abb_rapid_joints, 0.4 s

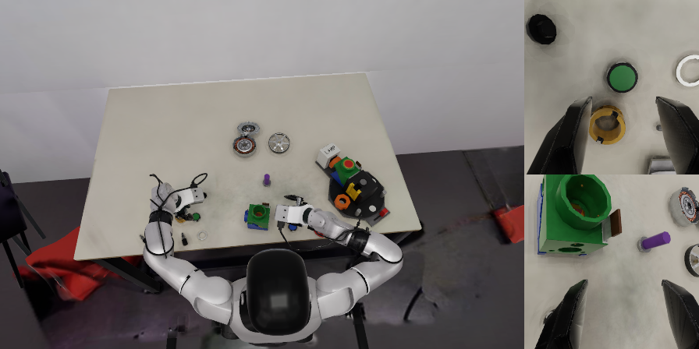R joints -51 -70 54 -33 35 35 13, 307 -62 115, 56 57 -60, 81 -22 55, 60. L joints -73 66 -84 41 -31 7 -71, 326 260 61, 6 -25 -97, -96 -27 1, 47. Camera -100 35 1049, 49 -3 -87, -5 -100 0
T_ROB_R: MoveAbsJ [-50.7,-70.1,54.4,-33.1,35.0,34.5,12.5], vmax, fine, tool0;
T_ROB_R: g_MoveTo 59.6;
T_ROB_L: MoveAbsJ [-73.3,65.7,-83.9,40.6,-30.7,7.4,-71.3], vmax, fine, tool0;
T_ROB_L: g_MoveTo 46.9;

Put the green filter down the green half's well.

T_ROB_R: g_MoveTo 60.4;
T_ROB_L: MoveAbsJ [-71.0,63.3,-84.0,42.9,-30.9,5.8,-69.5], vmax, fine, tool0;
T_ROB_L: g_MoveTo 47.9;
